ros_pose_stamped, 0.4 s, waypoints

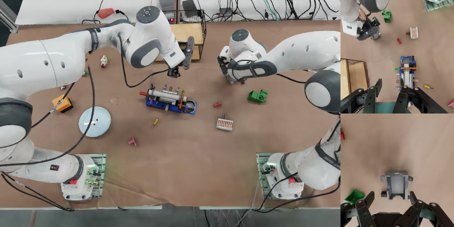R 533 -344 71, 5 -24 -97, 97 25 -1, 83. L 411 6 318, 9 -28 -96, -97 21 -15, 43. Camera -57 34 1055, 33 2 -94, -1 -100 -2
right_pose: {position: {x: 0.5333, y: -0.3436, z: 0.0709}, orientation: {x: 0.609, y: 0.784, z: -0.078, w: 0.093}}
right_gripper: {position: 0.0832}
left_pose: {position: {x: 0.4108, y: 0.0060, z: 0.3178}, orientation: {x: 0.615, y: -0.775, z: 0.138, w: 0.054}}
left_gripper: {position: 0.0433}

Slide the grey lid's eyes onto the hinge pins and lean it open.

right_pose: {position: {x: 0.5418, y: -0.3427, z: 0.0616}, orientation: {x: 0.596, y: 0.792, z: -0.081, w: 0.105}}
left_pose: {position: {x: 0.4097, y: 0.0075, z: 0.3154}, orientation: {x: 0.615, y: -0.775, z: 0.138, w: 0.053}}
left_gripper: {position: 0.0435}
